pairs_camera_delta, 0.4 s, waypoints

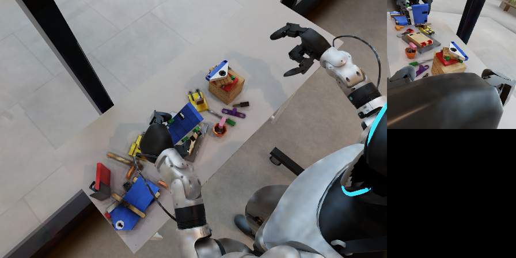R 238 -209 700, -93 29 20, -27 -95 14, 100, tips -25 25 128, -31 139 123, -51 43 53. L -40 1 653, 51 -31 80, -62 -78 9, 67, tips 22 40 128, 21 113 127, 47 33 51. Camera 719, 0 -41 -91

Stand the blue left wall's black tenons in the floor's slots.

R: position x=+0 y=+0 z=+0 | L: position x=-2 y=+3 z=-2 rotation rx=+3.0 ry=+2.1 rz=-4.5 grip=-25 index index_x=+0 index_y=+0 index_z=+0
